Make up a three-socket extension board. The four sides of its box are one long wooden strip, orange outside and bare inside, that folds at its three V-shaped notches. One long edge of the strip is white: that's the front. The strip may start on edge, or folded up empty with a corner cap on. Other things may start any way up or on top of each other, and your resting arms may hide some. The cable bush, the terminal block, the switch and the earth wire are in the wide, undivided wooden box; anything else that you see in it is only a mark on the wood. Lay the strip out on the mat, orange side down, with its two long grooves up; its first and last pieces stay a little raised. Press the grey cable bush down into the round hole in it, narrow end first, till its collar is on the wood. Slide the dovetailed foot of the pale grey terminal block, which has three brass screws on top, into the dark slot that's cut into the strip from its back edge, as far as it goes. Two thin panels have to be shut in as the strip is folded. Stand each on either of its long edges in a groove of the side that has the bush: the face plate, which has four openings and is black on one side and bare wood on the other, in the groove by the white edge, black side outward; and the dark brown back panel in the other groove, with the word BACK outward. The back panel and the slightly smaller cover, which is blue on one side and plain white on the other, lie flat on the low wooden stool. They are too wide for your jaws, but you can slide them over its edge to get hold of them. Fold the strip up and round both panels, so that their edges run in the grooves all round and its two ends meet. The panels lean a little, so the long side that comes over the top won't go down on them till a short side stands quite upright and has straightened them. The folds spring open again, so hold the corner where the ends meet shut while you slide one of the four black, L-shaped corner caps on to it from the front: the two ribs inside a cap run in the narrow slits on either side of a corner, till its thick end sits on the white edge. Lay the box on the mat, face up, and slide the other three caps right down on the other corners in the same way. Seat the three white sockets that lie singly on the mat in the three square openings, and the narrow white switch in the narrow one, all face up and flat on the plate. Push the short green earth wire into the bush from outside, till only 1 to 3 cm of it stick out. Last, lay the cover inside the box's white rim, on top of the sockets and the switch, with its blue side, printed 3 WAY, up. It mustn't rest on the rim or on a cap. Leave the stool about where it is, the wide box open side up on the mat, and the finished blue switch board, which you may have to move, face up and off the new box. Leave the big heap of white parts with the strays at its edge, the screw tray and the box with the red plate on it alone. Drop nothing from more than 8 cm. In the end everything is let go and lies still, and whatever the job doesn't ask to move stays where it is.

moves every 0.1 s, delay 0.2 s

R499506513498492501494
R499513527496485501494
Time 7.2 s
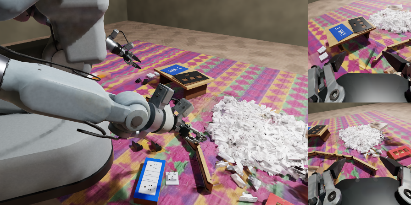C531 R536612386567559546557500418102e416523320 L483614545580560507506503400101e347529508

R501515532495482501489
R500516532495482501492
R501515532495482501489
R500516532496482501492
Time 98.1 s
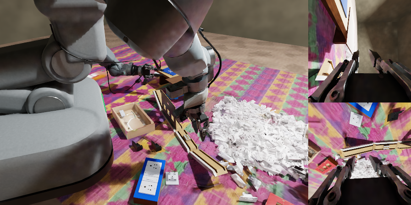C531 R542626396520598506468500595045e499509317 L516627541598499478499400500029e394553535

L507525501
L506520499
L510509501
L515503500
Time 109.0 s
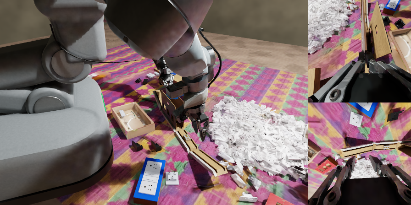C531 R542626396520598506468500595045e499509317 L524640498523572434405501468004e431538557

L495509504
L495508504
L495508504
L495508504
L495508504
L495509504
L495509504
L495508504
L495508504
L496507503501499501498
L497506502
L497504502
L498503501501500500498
L499502500
L500501500
L500496500
L499492500
L499489500
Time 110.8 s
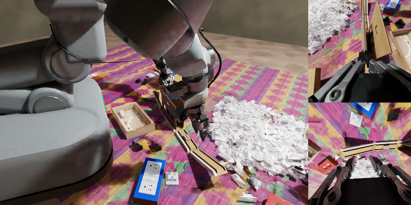C531 R542626396520598506468500595045e499509317 L524640498523572434405501468004e430538557

L501487500
L502491500
L502496500
hold
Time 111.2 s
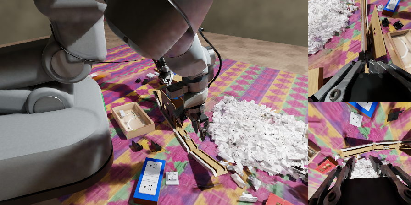C531 R542626396520598506468500595045e499509317 L524637498523572435405501468004e429536558

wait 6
L499494500502500501498
L499488500506499502498
L500490499504500501498
L500495496
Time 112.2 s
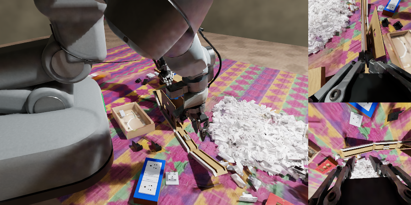C531 R542626396520598506468500595045e499509317 L524635499522576438406500467004e429535559

hold
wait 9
L500508499501499500498
L499513499502499501498
L498512500
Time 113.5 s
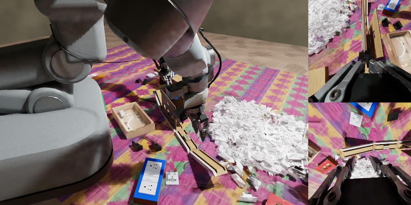C531 R542626396520598506468500595045e499509317 L524634498522576439405501467004e429534560

L500506501
L500503502501501500498
L499502500
L500502501500502500498
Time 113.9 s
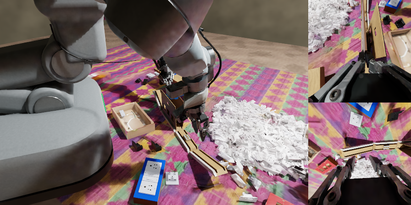C531 R542626396520598506468500595045e499509317 L524637498521577440405500467004e430535559

L499503501
L500503501501502500498
L500504501500500500498
L499505502499497500498
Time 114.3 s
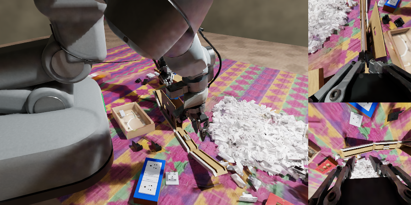C531 R542626396520598506468500595045e499509317 L524638498520577439405501470004e430536558

L498506503499497500498
L499504503499499499498
L500504504498500499498
L500505504
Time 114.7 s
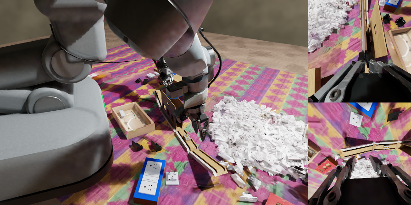C531 R542626396520598506468500595045e499509317 L523640498521576438405501468004e430537558

L500505503498499500498
L499505503498499499498
L499504503
L499502503
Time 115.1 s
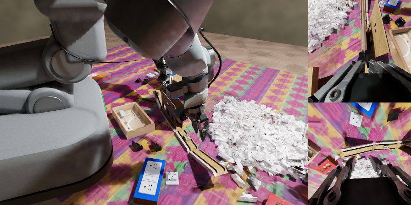C531 R542626396520598506468500595045e499509317 L523642499522573436405501468004e430537557

L500501502
L500501502
L500501502
L500501502
L500501502
L500501502
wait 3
L503501502499500503498
L505501503497500506498
L504501502498500504497
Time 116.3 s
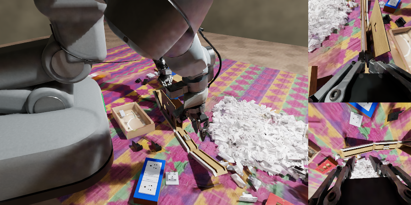C531 R542626396520598506468500595045e499509317 L523642499522573435405499467004e430538557

L502500501
hold
hold
hold
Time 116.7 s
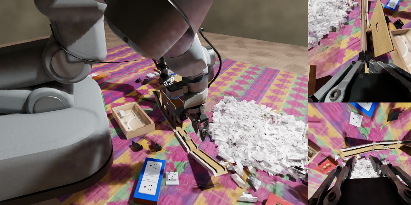C531 R542626396520598506468500595045e499509317 L524642500519573434406495468004e433539556

L501499500500500500517
L501499500500500500517
L501499499499500500514
L500499498499500500505
L500499498
L500499498
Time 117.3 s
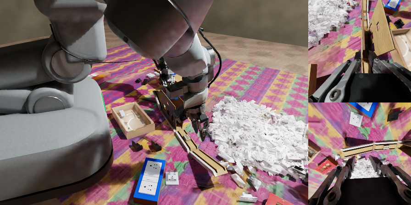C531 R542626396520598506468500595045e499509317 L524643500519573434406495467020e433539556

L500499498
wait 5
R502502496501505503500 L499497503
R505503493503511506500 L498494505
R510502490503513505500 L498492509
R511501490502513504500 L498491510
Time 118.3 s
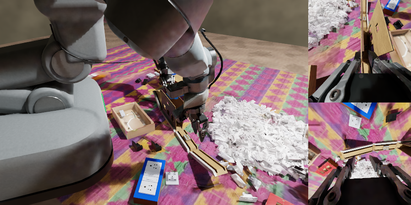C531 R542627395515599507475497597045e499509317 L524641500519572434406495467020e433538556

R509502491503513505500 L498489512
R510502490503513505500 L498487513
R511502489502513505495 L498484514501499501500
R510502490503513506495 L498483515500498502500
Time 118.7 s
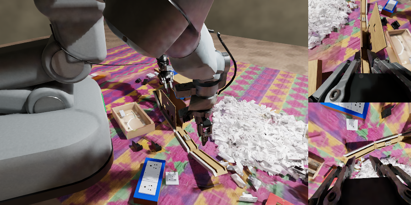C531 R544628392509599509494491599045e499508317 L522637504519572433406494467020e430535558

R510502490503513505495 L499487510499497502500
R510502490502513505500 L499494507500496502500
R509503490503513506500 L498498504499496503509
R510503489503513505500 L498499505499496504509
